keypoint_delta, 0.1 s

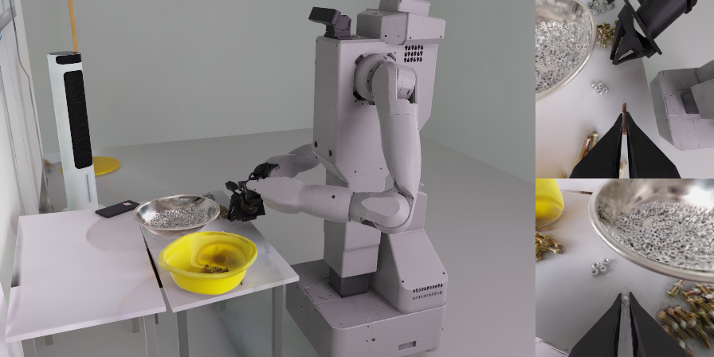R -139 845 1885, -60 66 -45, -58 3 81, 11. L -79 790 1752, -17 76 63, 97 1 26, 6. Camera 876, 0 34 94, 100 0 0

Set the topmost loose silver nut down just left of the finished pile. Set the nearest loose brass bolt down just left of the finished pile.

R494505500493500509501499499 L499499498496507490507507493
